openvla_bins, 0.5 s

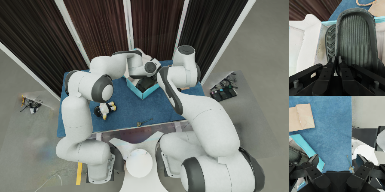R 183 -47 944, 2 46 89, 8 88 -46, 85. L 31 -189 1234, -1 -6 100, 70 71 5, 6. Camera 1133, -1 -47 -88

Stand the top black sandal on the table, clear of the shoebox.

128 128 128 128 128 128 255 118 92 60 128 131 132 1
